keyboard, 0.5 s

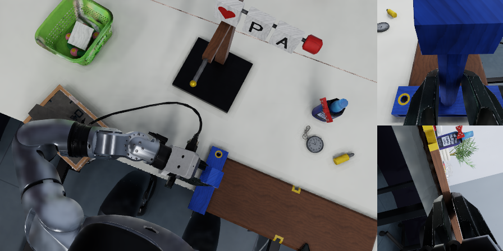R 256 822 -116, 28 0 96, -1 -100 0, 7. L 43 751 35, 86 38 -35, -38 0 -93, 20. Camera 833, 0 98 19, 100 0 0

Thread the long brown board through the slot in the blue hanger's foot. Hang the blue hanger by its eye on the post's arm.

R> a35 f1 w14 k1 x7 L> d1 w1 x20
